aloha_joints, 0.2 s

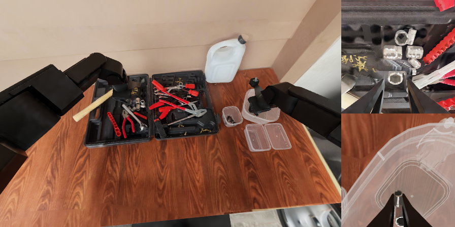R joints -32 40 56 -69 -57 -7 57, 561 -319 23, 17 6 -98, 26 -97 -1, 11. L joints 50 -25 -57 47 21 -63 -53, 608 239 57, 1 0 -100, -99 -11 -1, 35. Torso joints 13. Base. Camera 214 21 617, 49 3 -87, 0 -100 -4
[0.865, -0.439, -1.000, 0.821, 0.370, -1.096, -0.929, 0.35, -0.559, 0.707, 0.974, -1.208, -1.001, -0.123, 1.001, 0.11, 0.013, 0.000, 0.000, 0.000]

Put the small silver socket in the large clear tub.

[0.865, -0.434, -1.007, 0.809, 0.347, -1.092, -0.901, 0.36, -0.558, 0.707, 0.974, -1.208, -1.001, -0.123, 1.001, 0.00, 0.013, 0.000, 0.000, 0.001]
